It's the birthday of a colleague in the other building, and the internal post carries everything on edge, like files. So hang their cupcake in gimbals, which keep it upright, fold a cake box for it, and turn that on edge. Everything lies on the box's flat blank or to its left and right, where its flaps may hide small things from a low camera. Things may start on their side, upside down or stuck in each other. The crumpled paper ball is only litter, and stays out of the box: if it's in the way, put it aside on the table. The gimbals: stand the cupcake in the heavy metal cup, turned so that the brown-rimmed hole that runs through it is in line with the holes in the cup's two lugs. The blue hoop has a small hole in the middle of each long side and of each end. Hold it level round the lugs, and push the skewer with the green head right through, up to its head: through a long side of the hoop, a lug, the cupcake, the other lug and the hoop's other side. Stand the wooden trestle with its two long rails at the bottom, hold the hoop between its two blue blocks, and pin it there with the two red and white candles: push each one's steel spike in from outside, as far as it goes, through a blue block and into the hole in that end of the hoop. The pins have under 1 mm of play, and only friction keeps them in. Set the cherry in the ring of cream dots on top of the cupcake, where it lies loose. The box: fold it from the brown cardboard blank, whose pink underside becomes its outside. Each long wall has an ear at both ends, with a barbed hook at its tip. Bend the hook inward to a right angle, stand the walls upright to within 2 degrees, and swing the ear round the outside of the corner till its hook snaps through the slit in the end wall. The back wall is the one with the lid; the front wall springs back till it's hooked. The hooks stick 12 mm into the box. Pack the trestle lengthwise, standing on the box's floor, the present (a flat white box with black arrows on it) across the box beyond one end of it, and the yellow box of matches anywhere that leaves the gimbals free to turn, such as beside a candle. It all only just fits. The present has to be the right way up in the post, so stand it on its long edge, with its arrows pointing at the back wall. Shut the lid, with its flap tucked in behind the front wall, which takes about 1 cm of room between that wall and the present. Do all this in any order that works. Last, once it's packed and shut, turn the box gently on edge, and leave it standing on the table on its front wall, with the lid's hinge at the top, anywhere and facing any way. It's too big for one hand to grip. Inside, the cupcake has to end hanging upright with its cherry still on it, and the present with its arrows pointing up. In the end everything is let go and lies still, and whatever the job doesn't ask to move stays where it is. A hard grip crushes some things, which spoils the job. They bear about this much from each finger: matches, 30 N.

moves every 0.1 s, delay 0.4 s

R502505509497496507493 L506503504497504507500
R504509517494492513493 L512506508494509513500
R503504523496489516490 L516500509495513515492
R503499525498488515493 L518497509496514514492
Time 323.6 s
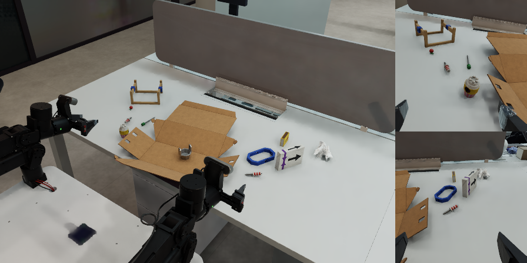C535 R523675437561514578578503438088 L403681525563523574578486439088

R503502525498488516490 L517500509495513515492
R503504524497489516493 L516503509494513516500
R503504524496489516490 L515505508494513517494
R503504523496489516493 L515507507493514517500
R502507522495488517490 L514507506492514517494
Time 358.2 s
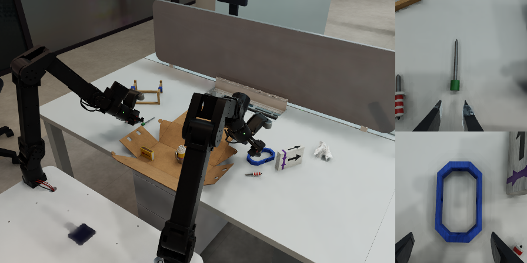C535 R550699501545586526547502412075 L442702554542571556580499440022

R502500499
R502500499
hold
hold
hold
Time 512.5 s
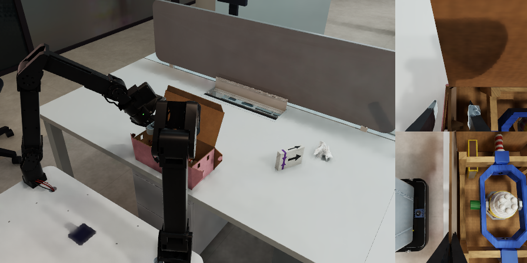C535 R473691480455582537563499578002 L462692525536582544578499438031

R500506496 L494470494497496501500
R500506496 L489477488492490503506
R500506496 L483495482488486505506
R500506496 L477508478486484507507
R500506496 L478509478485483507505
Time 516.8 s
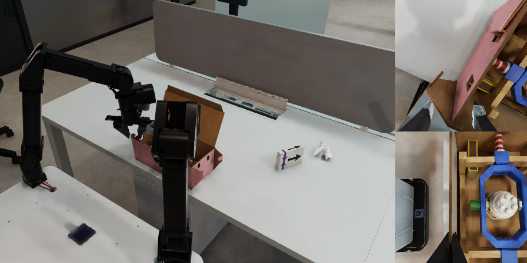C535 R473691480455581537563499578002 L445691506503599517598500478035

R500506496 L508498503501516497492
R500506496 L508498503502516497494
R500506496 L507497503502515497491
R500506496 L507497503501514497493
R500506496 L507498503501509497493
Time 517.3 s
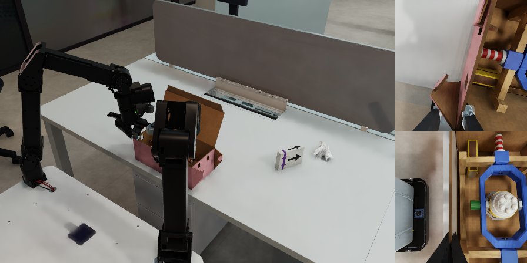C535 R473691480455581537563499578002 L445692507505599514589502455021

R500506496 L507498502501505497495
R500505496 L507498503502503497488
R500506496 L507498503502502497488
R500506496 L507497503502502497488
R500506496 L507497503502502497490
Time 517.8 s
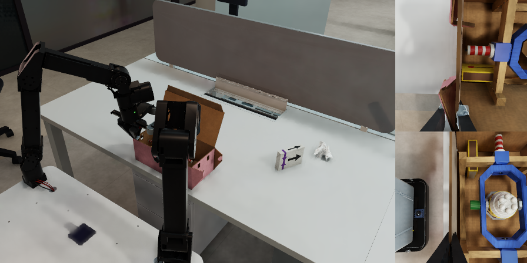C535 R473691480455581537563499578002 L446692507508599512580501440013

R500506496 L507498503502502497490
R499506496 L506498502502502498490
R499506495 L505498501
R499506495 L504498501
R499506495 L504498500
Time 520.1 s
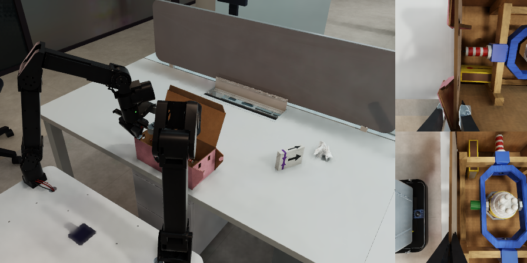C535 R474691481456581538564499577002 L449691508511598514578500437024

R497506494498498499498 L493502502
R497506495498498499498 L494502501
R497506495498498499498 L494502500
R497506494498498499498 L494488500500498502500
R497506494498498499498 L495473499500496502500
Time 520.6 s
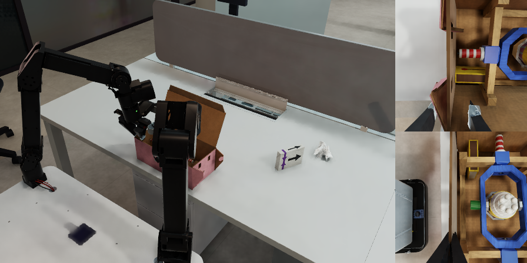C535 R474691481456581538564499577002 L450691508513598513578498438032

R497506495498498500498 L495477499500490501500
R497506495497498500498 L493492498500485501500
R497506495498498500498 L492502496499482502500
R497506494498498499498 L494503497499482501500
R497506494498498499498 L496502498499488501500
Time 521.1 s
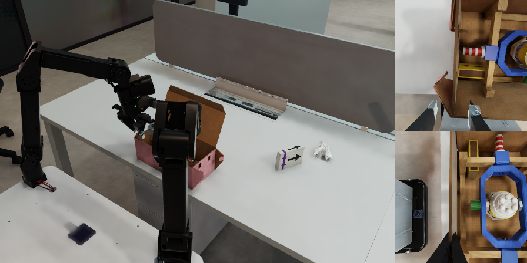C535 R474691481456581538564499577002 L449685508512598514581499441032

R497506495498498499498 L498502499500495501500
R497506494498498499498 L498502499
R497506494498498499498 L499502499
R497506495498498499498 L499502500
R497506495498498499498 L499502499
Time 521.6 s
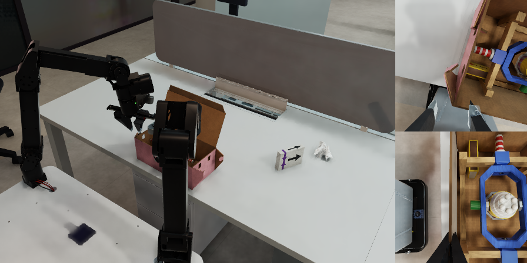C535 R474691481456581538564499577002 L447683507509598516592498460032

R497506494498498499498 L499502499
R497506494497498499498 L499502500
R497506495497498499498
R497506494498498499498
R497506494498498499498
R497506495498498499498
R497506495498498500498
R497506495498498500498
R497506495498498500498 L501507501499497500500
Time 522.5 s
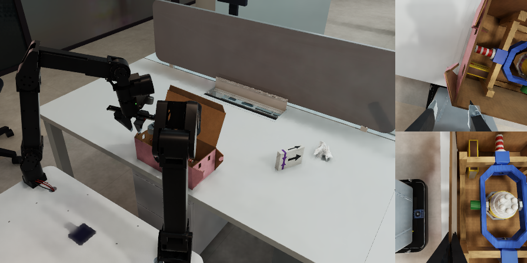C535 R474691481456581538564499577002 L447684507508598516592499461032

R497506494498498500498 L502513502499495500500
R497506494498498500498 L503511502499496499500
R497506495498498500498 L505508502499496498500
R497505495498498500498 L505508501499496498500
R497505495498498500498 L505509501499497498500
R497506494497498500498 L504507501499497498500
R497506495498498500498 L504504501499506498492
R497506494498498499498 L504502501499515499492
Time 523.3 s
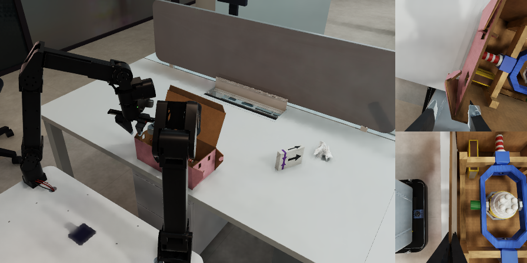C535 R474691481456581538564499577002 L447688508506599516594500466032

R497506494498498499498 L504501501499522499487
R497506495498498499498 L504500502500524498491
R497506495498498500498 L504499500500520498490
R497506495498498500498 L504498499500515499494
R497506494498498500498 L505498499500509499494
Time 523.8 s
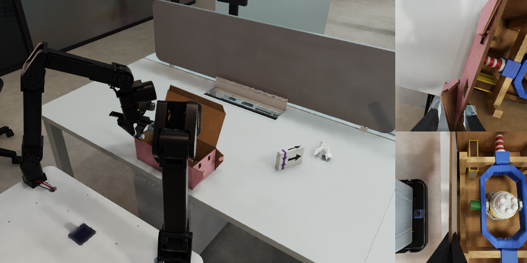C535 R474691481456581538564499577002 L448692509507599515591500458023

R497506494498498500498 L505498499500505499494
R497506495498498500498 L505498499500503498486
R497506495497498499498 L505498500500502498487
R497506495497498499498 L505498500500502498487
R497506494498498499498 L505498500
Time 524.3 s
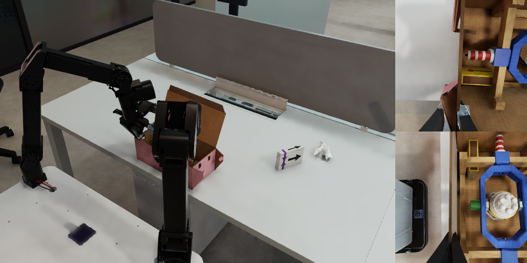C535 R474691481456581538564499577002 L448692509510599512579499439014

R497506494498498500498 L505498500
R497506495498498500498 L505498500
R497505495498498500498 L505498500
R497506494498498500498 L504498500
R497506494498498499498 L504498500
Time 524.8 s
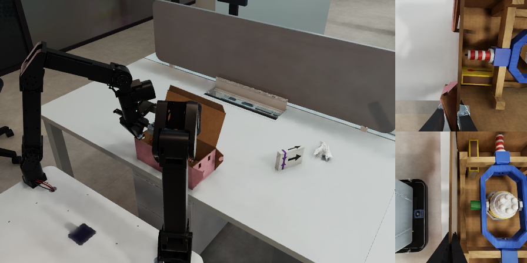C535 R474691481456581538564499577002 L448692509510599512579499439014

R497506494498498499498 L504499500
R497506494498497499498 L503499499
R497506494498497499498 L503499499
R497506494498497500498 L503499500
R497506494497497500498 L503499500
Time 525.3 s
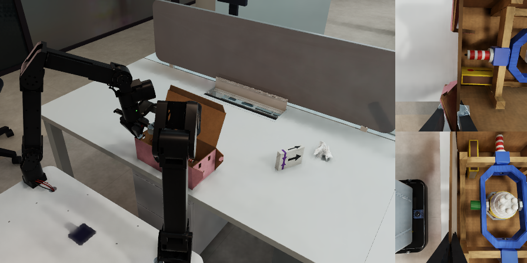C535 R474691481456581538564499577002 L449692509511599512578499438014

R497506494497497499498 L503499500
R497506494498497499498 L502499499
R497506494498497499498 L502499499
R497506494498497499498 L502499499
R497506494498497499498 L502499499
R497506494498497499498 L502499499
R497506494498497499498 L502499499
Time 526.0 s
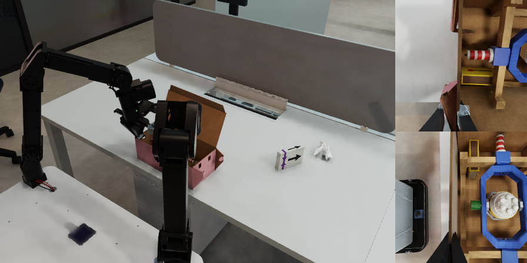C535 R474691481456581538564499577003 L449692510511599512578499438014

R497506494498497499498 L502499499
R497505494498497499498 L502499499
R497505494498497499498
R497506494498497499498
R496506494498497499498 L501499499500500500519
R496506494498497499498 L501500499500500500519
R496506494498497500498 L500500500500500500514
R496506494498497500498 L494502503
R496505494498497500498 L494502503
R496506494498497500498 L494502503
R496506494498497500498 L494502502
R496505494498497500497 L494502502
R496505494498497500498 L495502502
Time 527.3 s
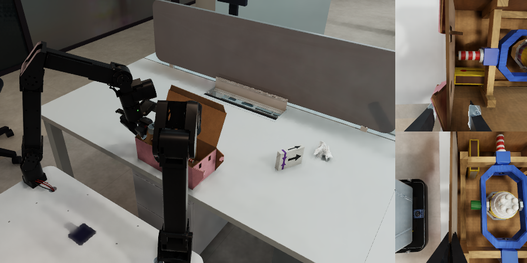C535 R474691481456582538564499577003 L451691509514598511577497437032

R496506494498497500498 L494488501500497502500
R496506494498497500498 L494473500500495502500
R496505494498497500497 L493478499500489502500
R496506494498497500498 L491492497499485503500
R496506494498497500498 L489503496498482504500
R496505494498497500498 L491503497499481503500
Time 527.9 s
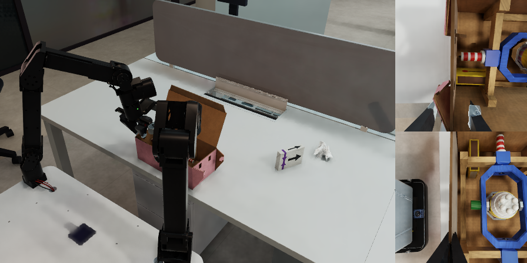C535 R474691481456582538564499577003 L451688509514598512579496438032

R496505494498497500498 L493503498499488503500
R496506494498497500498 L494503498499495503500
R496506494498497500498 L494502499499498503500
R496505494498497500498 L495502499500499503500
R496506494498497500498 L495503499500499503500
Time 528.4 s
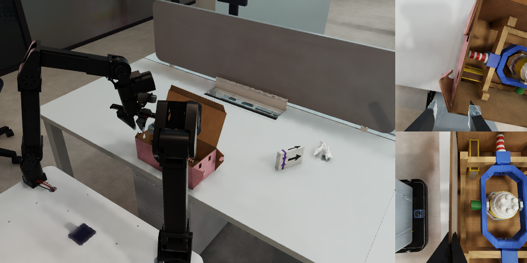C535 R474691481456582538564499577003 L450684509512598515591496458032

R496506494498497500498 L495502499500500503500
R496505494498497500498 L496502499
R496505494498497500498 L497501499
R496506494498497500498
R496506494498497500498
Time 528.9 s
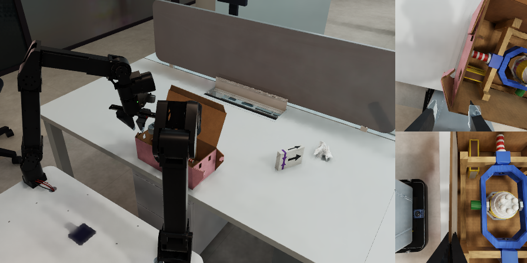C535 R474691481456582538564499577003 L449684509510598515592496461032

R496505494498497500498
R496505494498497500498
R496506494498497500498
R496506494498497500498 L507501507503506499490
R496505494498497500498 L514501515506513498490
R496505494498497500498 L520500520508517496486
R496506494498497500498 L522498521509518495490
R496506494498497500498 L519502518508515496493
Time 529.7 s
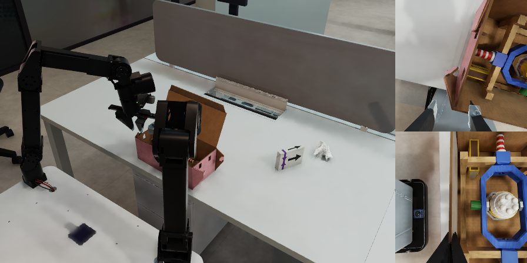C535 R474691481456582538564499577003 L448684509509598515591498460030

R496506494498497500498 L516507514506512496500
R496505494498497500498 L509512508504507498500
R496505494498497500498 L505514504502504499500
R496506494498497500498 L503515503
R496506494498497500498 L503515502
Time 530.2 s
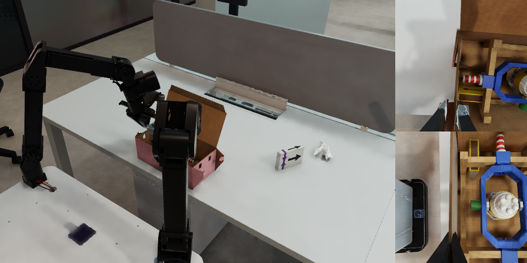C535 R474691481456582538564499577003 L456686516517596522580500440013

R496505494498497500498 L502509501
R496505494498497500498 L501502499
R496506494498497500498 L500499498
R496505494498497500498 L498499496
R496505494498497500497 L499497497
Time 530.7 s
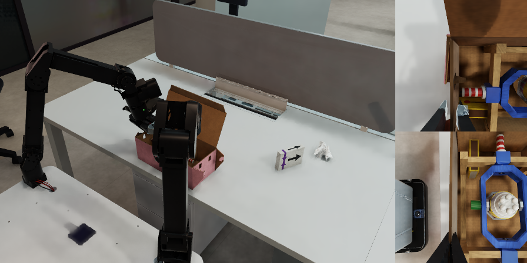C535 R474691481456582538564499577003 L457692517518596523577501436012

R496506494498497500498 L499497497
R496506494498497500498 L500497498
R496505494498497500498 L501497499
R496505494498497500498 L503496501
R496506494498497500498 L505495504
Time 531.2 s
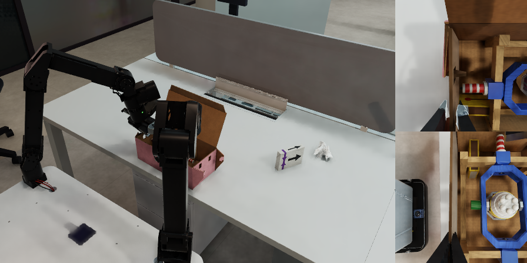C535 R474691481456582538564499577003 L456694516518596523576501435012

R496506494498497500498 L504486503
R496505494498497500498 L501480501
R496505494498497500498 L496478497498497500500
R496506494498497500498 L494478494497495500500
R496506494498497500498 L491486490496491501513
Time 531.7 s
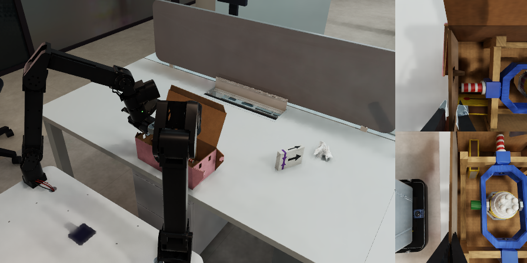C535 R474691481456582538564499577003 L456692516519595524576501435012

R496505494498497500498 L489493488495490501513
R496505494498497500498 L489497489495490501507
R496506494498497500498 L494497493496493500500
R496506494498497500498 L496498493496494500510
R496505494498497500498 L496498493497494500510
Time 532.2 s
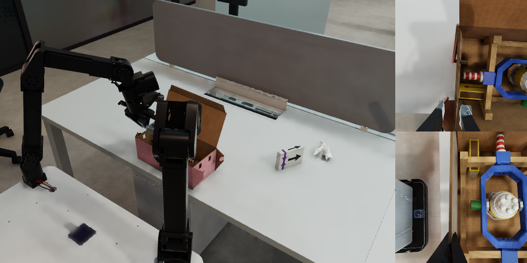C535 R474691481456582538564499577002 L454685515516596523580501440018

R496505494498497500498 L496498492497494500506
R496506494498497500498 L495498493496494500500
R496506494498497500498 L495498493496494499500
R496505494498497500498 L496497494497495499500
R496505494498497500498 L498498496498497499500
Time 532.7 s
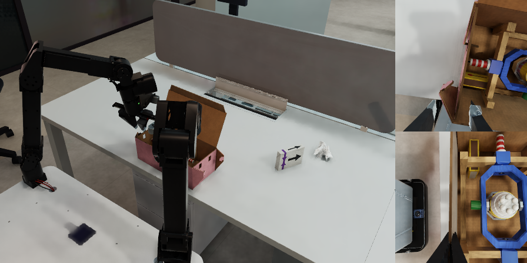C535 R474691481456582538564499577002 L450684511510598520587501450034

R496506494498497500498 L499499497
R496506494498497500498 L500499498
R496505494498497500498 L500498498
R496505494498497500498 L500498498
R496506494498497500498
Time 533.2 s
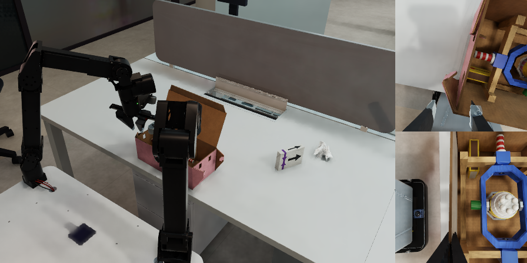C535 R474691481456582538564499577002 L448684509508598518590500456035

R496506494498497500498
R496506494498497500498
R496505494498497500498
R496505494498497500498
R496505494498497500498
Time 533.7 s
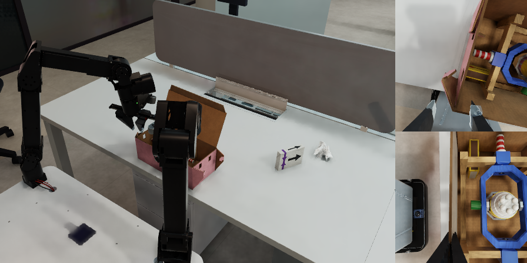C535 R474691481456582538564499577002 L448684509509598517590499456035

R496506494498497500498
R496506494498497500498
R496505494498497500498 L508501508503506499489
R496506494498497500498 L516501515506512497489
R496506494498497500498 L522501521508516496483
R496505494498497500498 L523500524509517496489
R496505494498497500498 L518505519507513497494
R496506494498497500498 L513511512505509498500
R496506494498497500498 L507515507503505499500
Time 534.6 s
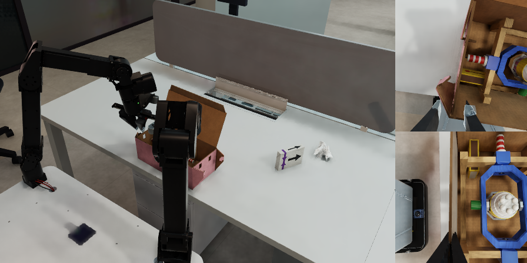C535 R474691481456582538564499577002 L451684511513598518586498448022

R496506494498497500498 L504516504502503500500
R496505494498497500498 L503516503
R496505494498497500498 L503516503
R496506494498497500498 L502510501
R496506494498497500498 L501504500
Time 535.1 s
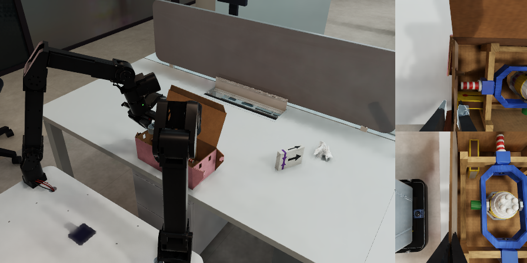C535 R474691481456582538564499577002 L457688517519596522577499437013

R496505494498497500498 L500501498
R496505494498497500498 L499500498
R496506494498497500498 L500499498
R496506494498497500498 L500499498
R496506494498497500498 L499498497
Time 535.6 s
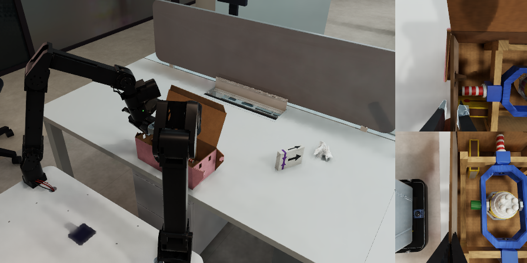C535 R474691481456582538564499577002 L456693516519596522577500436013

R496505494498497500498 L499499497
R496505494498497500498
R496506494498497500498
R496506494498497500498 L502498503
R496505494498497500498 L504496505
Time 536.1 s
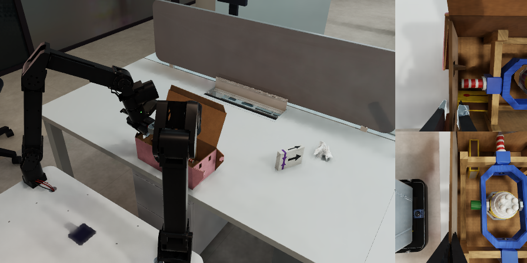C535 R474691481456582538564499577002 L455693515519596522576500436013

R496506494498497500498 L503487504
R496506494498497500498 L501481502
R496505494498497500498 L496479498500497501504
R496505494498497500498 L494479496499494501500
R496506494498497500498 L491487492497490502512
R496506494498497500498 L489495492496489503510
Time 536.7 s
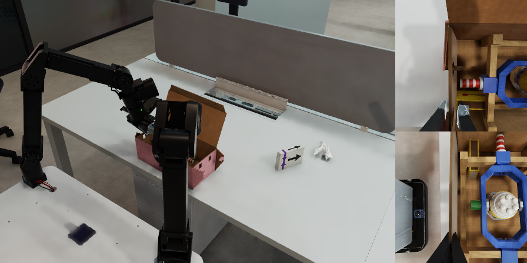C535 R474691481456582538564499577002 L456690515520595522577499436013

R496505494498497500498 L489499492496489503506
R496505494498497500498 L495499496498493501500
R496506494498497500498 L497498496498494501510
R496506494498497500498 L496498495497494501510
R496505494498497500498 L495499494497493501505
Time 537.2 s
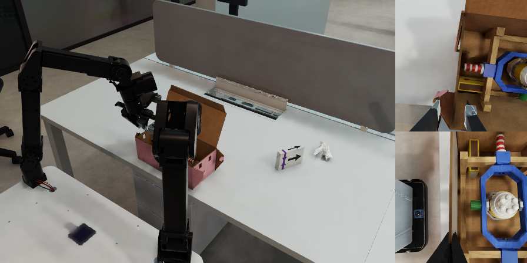C535 R474691481456582538564499577002 L452684512515597521583499444026

R496506494498497500498 L494500494497493501500
R496506494498497500498 L495499494497493501500
R496505494498497500498 L497499496498495501500
R496505494498497500498 L499499497
R496506494498497500498
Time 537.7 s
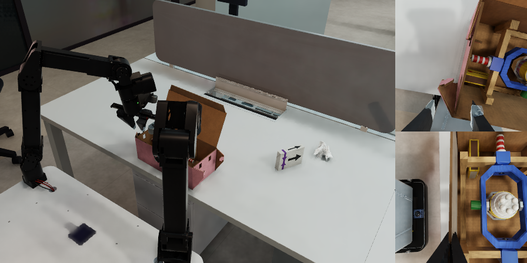C535 R474691481456582538564499577002 L449684510510598518589499455036

R496506494498497500498
R496505494498497500498
R496505494498497500498
R496506494498497500498
R496506494498497500498
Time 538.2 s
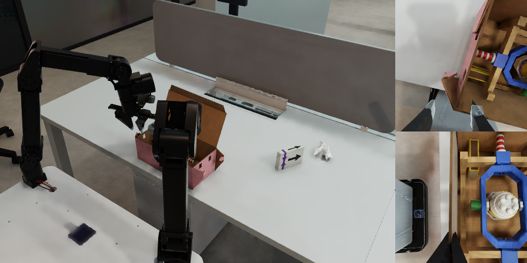C535 R474691481456582538564499577002 L448684509508598517592499460036

R496505494498497500498
R496505494498497500498
R496506494498497500498
R496506494498497500498
R496505494498497500498
R496505494498497500498 L501508500
R496506494498497500498 L501514500500498500500
R496506494498497500498 L501512501
R496505494498497500498 L501510501500497499500
R496505494498497500498 L502509501
R496506494498497500498 L501510501500498500500
R496506494498497500498 L501508501
R496505494498497500498 L501506502500503500491
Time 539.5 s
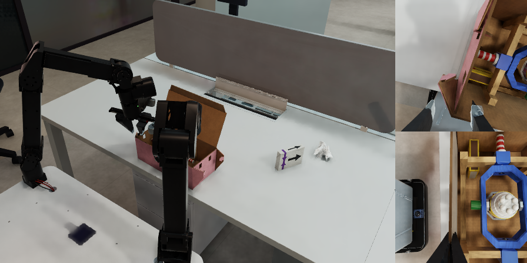C535 R474691481456582538564499577002 L448687509507598517592500461036

R496505494498497500498 L501503503501509500491
R496505494498497500498 L502502503501512500488
R496506494498497500498 L502502504501513500492
R496505494498497500498 L503501503500514499491
R496505494498497500498 L505500502500515498494
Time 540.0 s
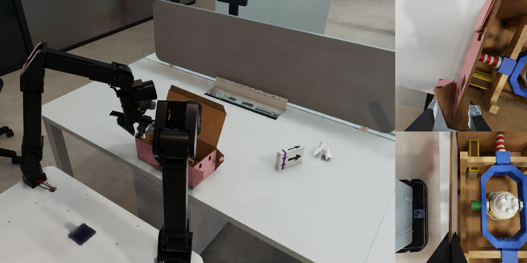C535 R474691481456582538564499577002 L449690509508598517592499461030

R496506494498497500498 L505499501501514498492
R496506494498497500498 L505499501501513499494
R496505494498497500498 L505499501501508499494
R496505494498497500498 L505499500501504499500
R496506494498497500498 L504499501501501498490
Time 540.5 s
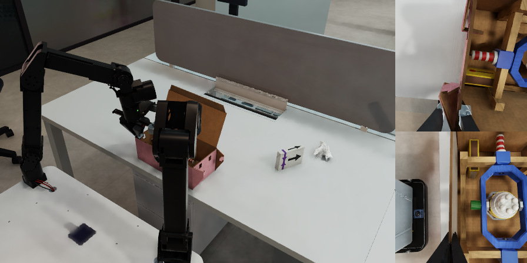C535 R474691481456582538564499577002 L449691509509598515583500443016

R496505494498497500498 L504498501501501498491
R496505494498497500498 L502499503
R496506494498497500498 L502499502
R496506494498497500498 L502499502
R496505494498497500498 L502499503
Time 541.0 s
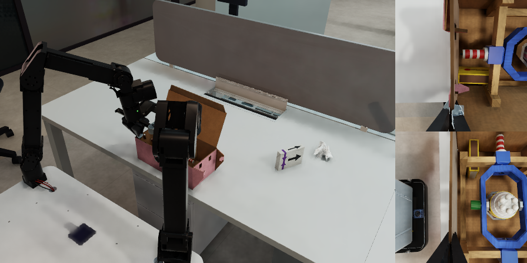C535 R474691481456582538564499577002 L450691509511598513577500436005

R496505494498497500498 L502499503
R496506494498497500498 L502499502
R496506494498497500498 L502499502
R496505494498497500498 L502499502
R496505494498497500498 L502499502
R496506494498497500498 L502499502
R496506494498497500498 L502499502
R496505494498497500498 L502499502
R496505494498497500498 L502499502
R496506494498497500498 L502499502
R496506494498497500498 L501499502
R496505494498497500498 L501499502
R496505494498497500498 L502499502
R496506493498497500498 L502499501
R496506493498497500498 L501499501
R495505493498497500498
R495505493498497500498
R496504495498498500514 L500499501500499500528
R497503496499498500508 L500500501500499500528
